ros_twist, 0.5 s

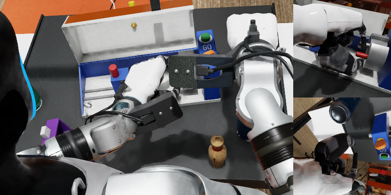R 369 -218 175, 31 11 -94, 95 1 31, 20, tips 11 86 182, 0 122 181, -11 83 117, -28 85 117, -46 87 119. L 384 -103 63, 40 -52 -75, -91 -15 -39, 15, tips 6 -88 181, -4 -120 178, -16 -83 118, -33 -83 117, -51 -87 118. Camera -117 -199 740, 55 19 -81, 11 -98 -16

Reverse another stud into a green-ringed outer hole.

right_twist: {linear: {x: 0.000, y: 0.000, z: 0.000}, angular: {x: 0.00, y: 0.00, z: 0.00}}
right_gripper: {position: 0.018}
right_thumb: {thumb_x: 0.000, thumb_y: 0.000, thumb_z: 0.000}
right_index: {index_x: 0.000, index_y: 0.000, index_z: 0.000}
right_middle: {middle_x: 0.000, middle_y: 0.000, middle_z: 0.000}
right_ring: {ring_x: 0.000, ring_y: 0.000, ring_z: 0.000}
right_little: {little_x: 0.000, little_y: 0.000, little_z: 0.000}
left_twist: {linear: {x: -0.032, y: 0.044, z: 0.076}, angular: {x: -0.19, y: -0.03, z: -0.11}}
left_gripper: {position: 0.021}
left_thumb: {thumb_x: 0.000, thumb_y: 0.002, thumb_z: 0.001}
left_index: {index_x: 0.000, index_y: -0.002, index_z: 0.001}
left_middle: {middle_x: 0.000, middle_y: 0.000, middle_z: 0.000}
left_ring: {ring_x: 0.000, ring_y: 0.000, ring_z: 0.000}
left_little: {little_x: 0.000, little_y: 0.000, little_z: 0.000}
